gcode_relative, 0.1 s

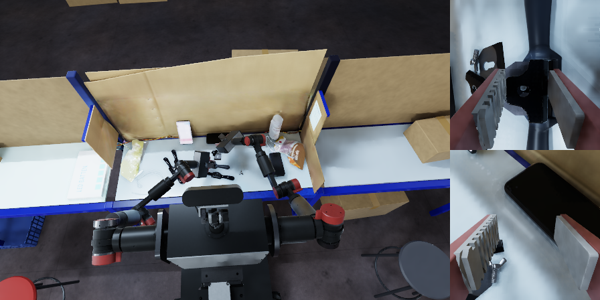R 605 -19 68, 47 49 -74, 73 -68 1, 41. L 483 34 31, 38 -48 -79, -83 20 -52, 30. Camera -181 -31 1321, 50 -1 -86, -6 -100 -2

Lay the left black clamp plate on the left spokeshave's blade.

T1 G91 G1 X0.0 Y0.0 Z0.0 A0.0 B0.0 C0.0 S39.7
T2 G91 G1 X-1.5 Y-0.1 Z-3.6 A0.0 B0.0 C0.0 S24.4
